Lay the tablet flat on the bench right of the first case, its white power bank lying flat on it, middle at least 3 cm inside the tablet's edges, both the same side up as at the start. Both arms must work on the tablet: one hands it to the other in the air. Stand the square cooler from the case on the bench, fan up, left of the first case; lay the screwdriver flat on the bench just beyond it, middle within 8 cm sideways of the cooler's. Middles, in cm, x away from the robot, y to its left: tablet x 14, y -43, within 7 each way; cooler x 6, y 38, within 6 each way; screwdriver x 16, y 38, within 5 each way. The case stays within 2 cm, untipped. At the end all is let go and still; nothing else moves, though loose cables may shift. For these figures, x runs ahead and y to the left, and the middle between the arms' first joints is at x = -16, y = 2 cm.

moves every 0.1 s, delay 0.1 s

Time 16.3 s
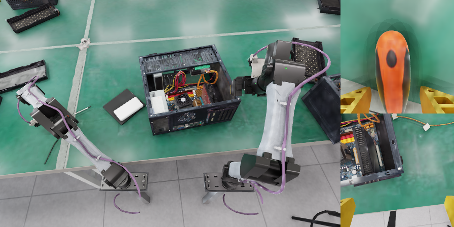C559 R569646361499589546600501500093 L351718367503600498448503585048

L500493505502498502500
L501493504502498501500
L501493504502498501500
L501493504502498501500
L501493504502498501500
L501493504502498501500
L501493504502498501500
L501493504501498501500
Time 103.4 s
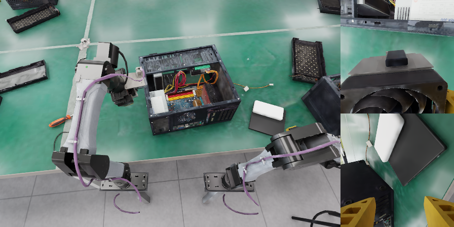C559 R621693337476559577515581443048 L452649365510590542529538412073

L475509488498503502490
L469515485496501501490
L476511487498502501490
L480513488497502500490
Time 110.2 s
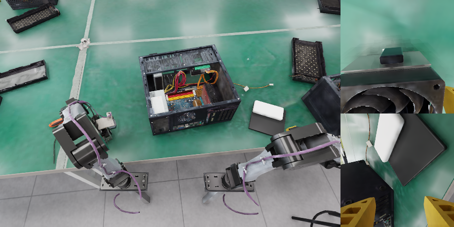C559 R621693337476559577515581443048 L412710344512599505542500409092

L496431501
L485444502499498501467
L477466501496497501467
L472488501494497500484
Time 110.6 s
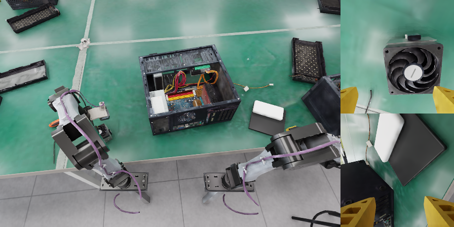C559 R621693337476559577515581443048 L406694349508599509543505410068

L468500505493497499500
L465502509495498500500
L463500512496498501500
L475497507497499501500
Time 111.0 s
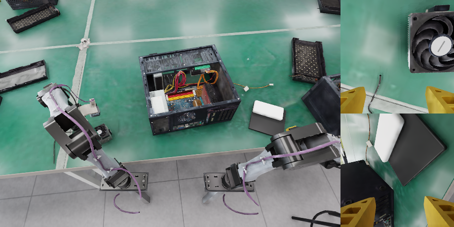C559 R621693337476559577515581443048 L392696353507600505547501412060

L475498507497499501500
L472499508497498501500
L463501513497497502500
L473500507497498501500
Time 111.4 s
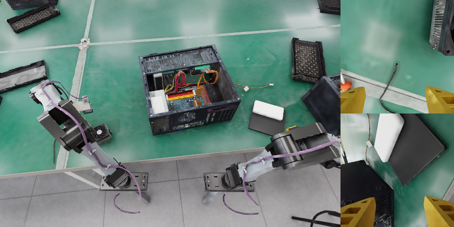C559 R621693337476559577515581443048 L384697357505600504549501413060

L475500506497498501500
L472499508497498501500
L464501513497497501500
L475502507496498500500
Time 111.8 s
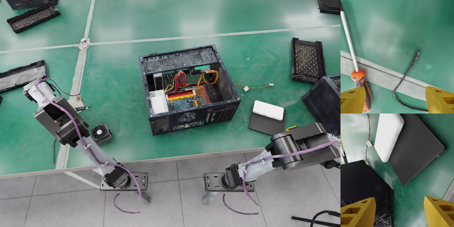C559 R621693337476559577515581443048 L373699362502600504551503414060

L477503504496498499500
L478501504496498499500
L473501507497498500500
L477503504496498499500
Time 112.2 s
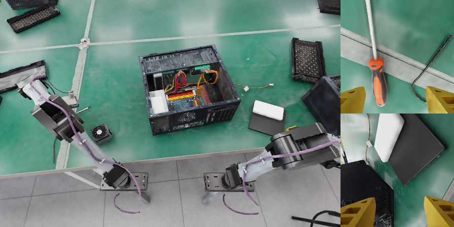C559 R621693337476559577515581443048 L362701366499600504553503415060

L488501498495499498500
L492500497496500497500
L494499497496500497500
L493500498497500497500
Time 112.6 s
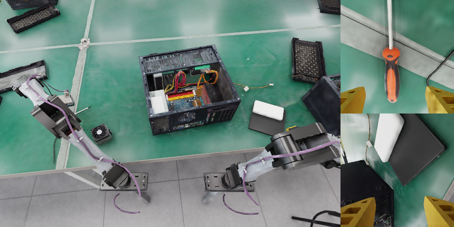C559 R621693337476559577515581443048 L356703369498600503554503416060

L495501497497499497500
L497502496496500497500
L497500496497500497500
L496500497497500497500
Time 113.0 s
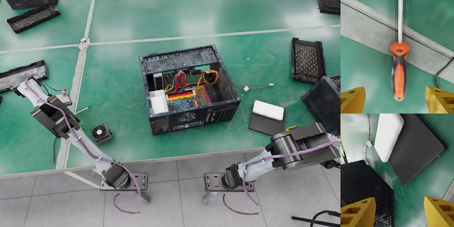C559 R621693337476559577515581443048 L352703370498600502554503416060

L497501496497499497500
L499501495497499497500
L503500494496500497500
L504499494497500497500
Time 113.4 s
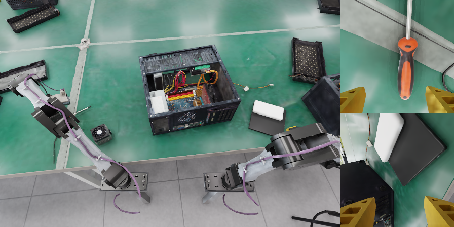C559 R621693337476559577515581443048 L350704371498600502554503416060

L504498494497500497500
L504499494497500497500
L504499494497500498500
L504500494497500498500
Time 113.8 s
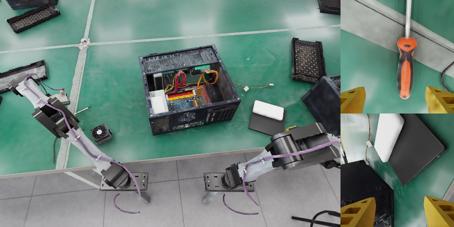C559 R621693337476559577515581443048 L350704371498600502554502416060

L504500494497500498500
L504500494497500497500
L504500494498500497500
L504500494498499497500
L504500494498499498500
L504500495498499498500
L505500495498499498500
L504499495
L504499496
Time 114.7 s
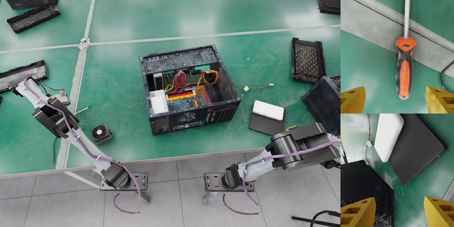C559 R621693337476559577515581443048 L350704371499600501554502416060

L503497496
L503497496
L503497496
L503497496
L503497496
L503497496
L503497496
L503497496
L503497496
L503497496
L502503494498500498500
L501509492
L501516491
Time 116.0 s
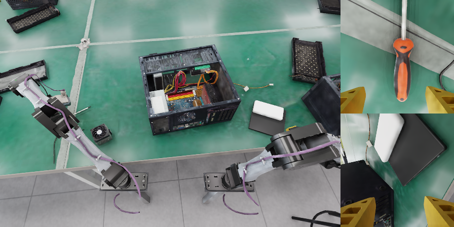C559 R621693337476559577515581443048 L351705370500600500554500416060

L499520492499501499500
L495510498
L491502504504501504500
L492500505504501505500
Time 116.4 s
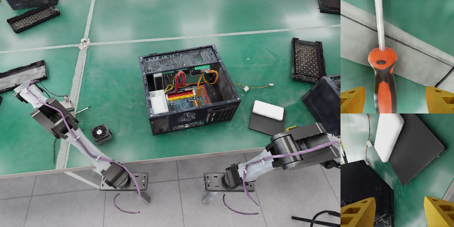C559 R621693337476559577515581443048 L353714366506600495554492416060

L493501505503501504500
L494500504503501503500
L493497505503501504500
L495500504503501503500
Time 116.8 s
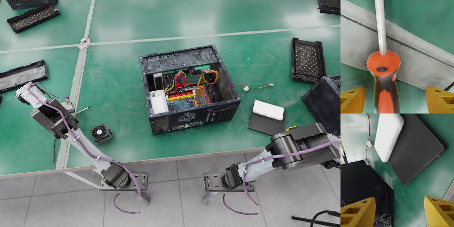C559 R621693337476559577515581443048 L352717366505600496553493416060

L496502502502501502500
L496502503502501503500
L496502503502500502500
L496502503
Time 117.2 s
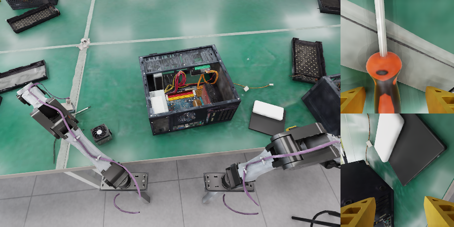C559 R621693337476559577515581443048 L352718366505600496553494415060

L496502503
L496502503502500502460
L496502503502500502460
L499501500501500501461
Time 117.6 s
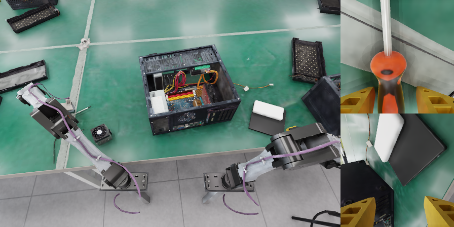C559 R621693337476559577515581443048 L351718367503600498553497415026

L501500498499500500475
L501500499499500500475
L501500498499500500475
hold
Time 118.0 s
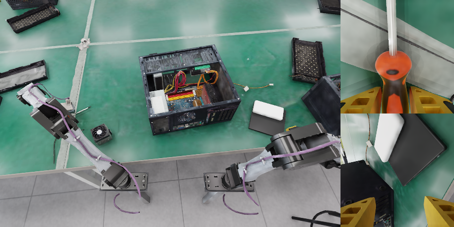C559 R621693337476559577515581443048 L351718367503600498553497415025

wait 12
L500488500
L499475501500500500490
L508460502501503501490
L517449507503505502490
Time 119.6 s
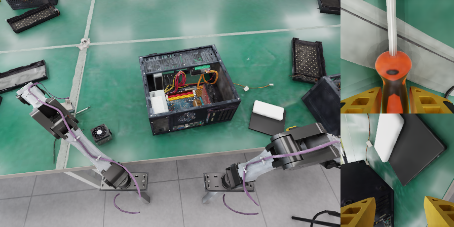C559 R621693337476559577515581443048 L351716366502600497553496415025

L533457507504509501490
L544463509505511501490
L549473511505513501490
L530481516507510503490
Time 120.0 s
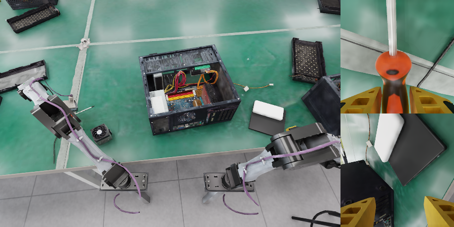C559 R621693337476559577515581443048 L365708364505600492546491411025

L525487518508510504490
L526488519509510505490
L534487517509511504490
L525483521510510505490
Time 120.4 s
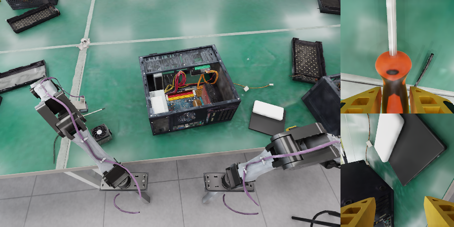C559 R621693337476559577515581443048 L375709364505599490538489408025

L524483522511510505490
L527486521511510504490
L536488518509511503490
L528486520509509503490
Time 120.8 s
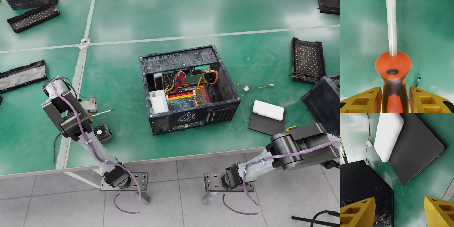C559 R621693337476559577515581443048 L386708365503600491529491405025

L525491521510508503490
L521496519510507502490
L523500517509506502490
L517496519509505502490
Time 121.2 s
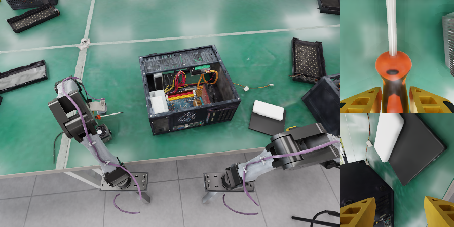C559 R621693337476559577515581443048 L397711365503600491519490402025

L508497520510503502490
L500499520510501502490
L498501518510500502490
L498500518509500502490
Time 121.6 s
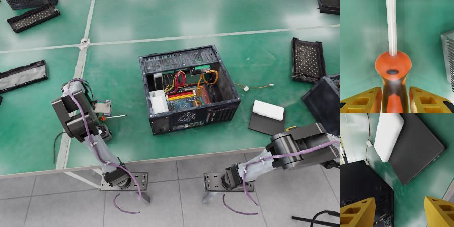C559 R621693337476559577515581443048 L400713366502600491516491402025

L498500518509500501490
L498498518509499501490
L498500517508500501490
L499501517507500500490
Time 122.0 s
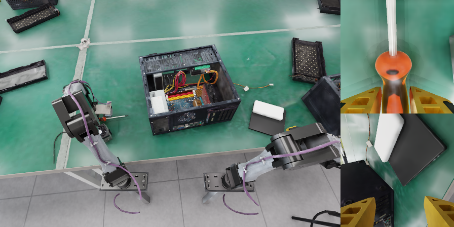C559 R621693337476559577515581443048 L400716366501600493516493402025

L499502517507500500490
L499501516507500500490
L500500515506500500490
L500499515506500500523
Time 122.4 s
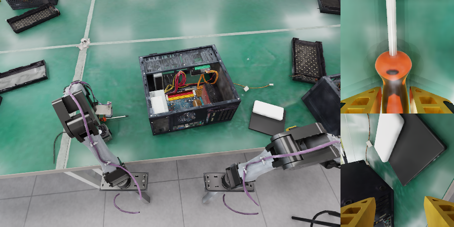C559 R621693337476559577515581443048 L399717367500600494516494401025

L499498515506500500523
L500498515506500500519
L500498514506500499500
L500498514505500499500
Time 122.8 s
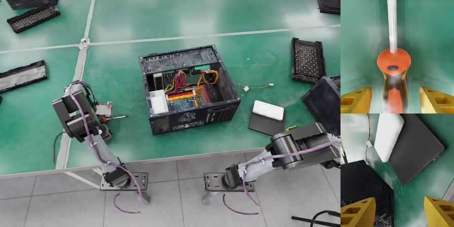C559 R621693337476559577515581443048 L399717367500600495516495401047

L500497514505500499500
L500497514505500499500
L500497514505500499500
L500497514505500499500
L500497514505500499500
L500497513505500500500
L500497513505500500500
L500498511504500500500
L501498510504500499500
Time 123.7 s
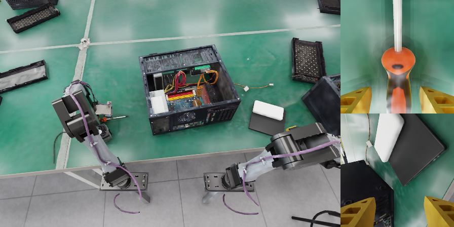C559 R621693337476559577515581443048 L399717368499600496516496401047

L501498509503500499500
L501498509503500499500
L501498508503500499500
L501498508503500499500
L501498508503500499500
L501498508503500499500
L501498508503500499500
L501498508
L501499506
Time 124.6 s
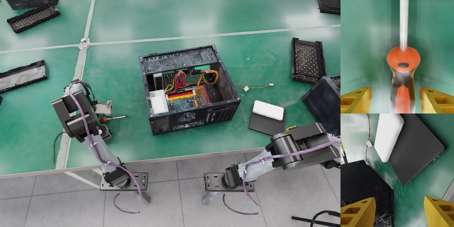C559 R621693337476559577515581443048 L399716369499600498516499401047

L502500503
L502501502
L502501502
L501501502
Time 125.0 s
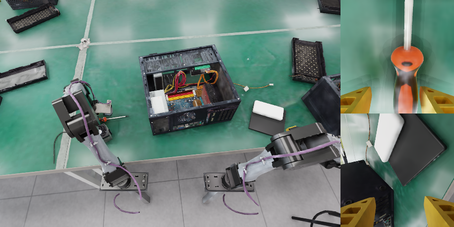C559 R621693337476559577515581443048 L399716370499600499516499401047

L501501502
L501501502
L501501501
L501501501
L501501502
L501501502
L501488501
L501475501
L502456500
L504443495
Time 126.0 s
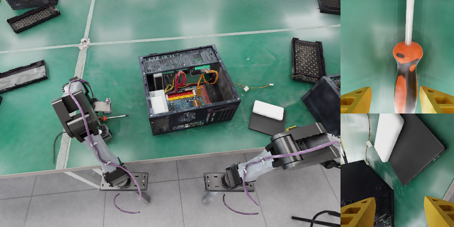C559 R621693337476559577515581443048 L397713372498600501516501401047

L507433489497499498500
L509428484496499498500
L511433480495499497500
L512440478494499496500
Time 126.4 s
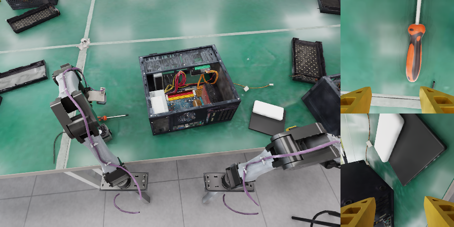C559 R621693337476559577515581443048 L395694376496600505515505401047

L513461476493499496500
L513478477493499496500
L512492478493499496500
L509494482495499497500
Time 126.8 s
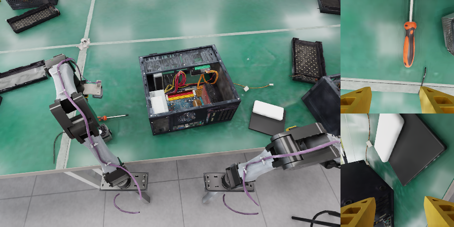C559 R621693337476559577515581443048 L396684375498600503515503401047

L508493485496499498500
L507493487497499498500
L507493487497499498500
L507493487497499499500
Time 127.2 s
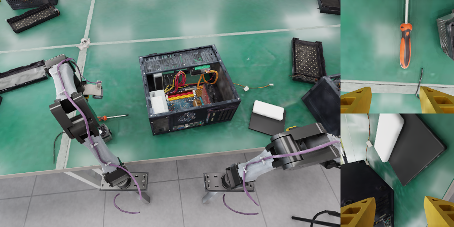C559 R621693337476559577515581443048 L397684374499600502515502401047

L506493487497499499500
L506493488497499499500
L506493487497499499500
L506493487497499499500
L506493488497499499500
L506493488497499499500
L506493488497499499500
L506493488497499499500
L506493488497499499500
L505493489
L503493492
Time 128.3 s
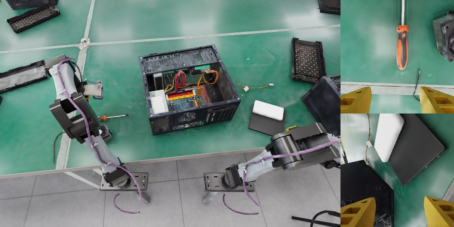C559 R621693337476559577515581443048 L398684372500600500516500401047

L502495494
L501497496
L500498497
L500498497
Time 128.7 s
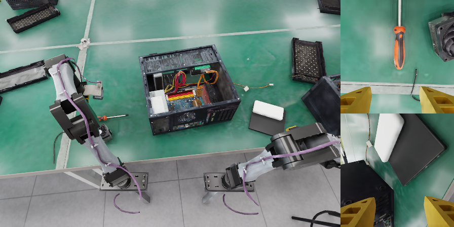C559 R621693337476559577515581443048 L399683371500600499516499401047

L500498498
L500498498
L500498498
L500498498
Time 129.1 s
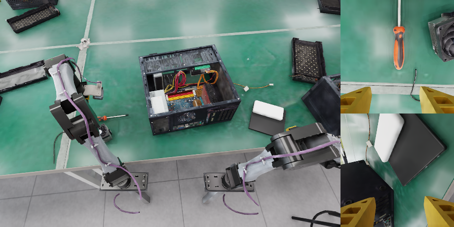C559 R621693337476559577515581443048 L399683371500600499516499401047

L500498498
L500498498
L500499498
hold
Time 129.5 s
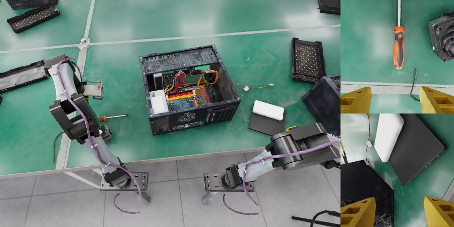C559 R621693337476559577515581443048 L399682371500600499516499401047

hold
hold
hold
hold
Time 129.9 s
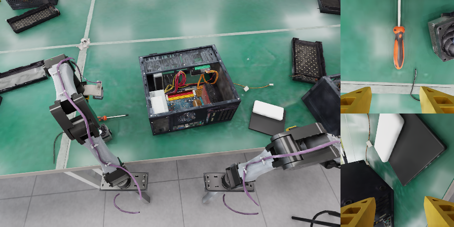C559 R621693337476559577515581443048 L399682371500600499516499401047

done
